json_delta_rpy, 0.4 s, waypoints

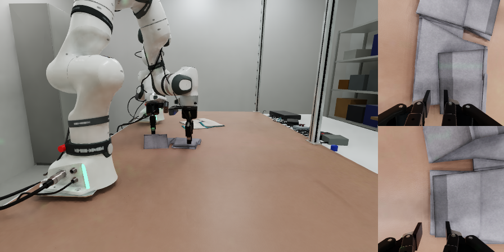R 295 -136 44, 1 0 -100, 7 100 0, 40. L 86 -3 45, 9 -44 -89, 15 -88 45, 23. Camera 331 -1159 340, -4 98 -21, 100 4 0

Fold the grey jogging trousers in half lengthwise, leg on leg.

{"right": {"position": {"x": -1.3, "y": 4.8, "z": -23.9}, "rotation": {"roll": -0.2, "pitch": 0.3, "yaw": -0.6}}, "left": {"position": {"x": -0.2, "y": -17.8, "z": -23.5}, "rotation": {"roll": -0.5, "pitch": 0.5, "yaw": -0.4}, "grip": 0.27}}
